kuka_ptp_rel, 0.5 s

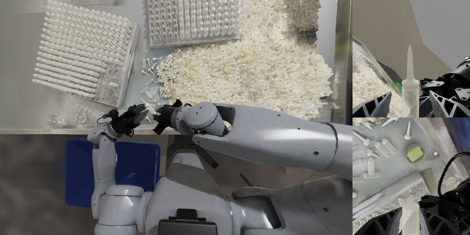R joints -139 58 149 -127 -27 -18 12, 287 119 236, 10 70 -71, -74 53 42, 16. L joints 128 -53 -116 -126 -85 38 -44, 303 147 248, 49 -86 17, -64 -21 74, 40. Camera 293 1 713, -5 8 -100, -1 -100 -7

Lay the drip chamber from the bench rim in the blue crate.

R: GRIP(0.0)
L: PTP_REL {A1 -0.20, A2 0.87, A3 0.77, A4 -0.11, A5 -0.62, A6 -0.85, A7 0.86}
L: GRIP(0.0)
